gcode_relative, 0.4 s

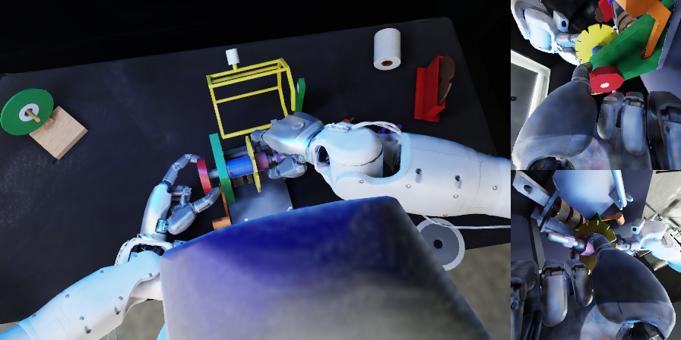R 372 -8 123, -8 34 -94, -98 -21 0, 31, tips -48 -74 201, -46 -117 202, -26 -75 100, -5 -78 94, 13 -85 83. L 351 112 114, 39 -91 -13, 88 41 -24, 69, tips -52 59 199, -54 142 200, -25 76 99, -4 78 94, 15 84 84. Camera 175 37 814, 25 -3 -97, -13 -99 0

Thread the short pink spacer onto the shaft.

T1 G91 G1 X0.1 Y0.1 Z0.0 A-0.1 B-0.4 C0.1 S41.1
T2 G91 G1 X0.0 Y0.0 Z0.0 A0.0 B0.0 C0.0 S58.0
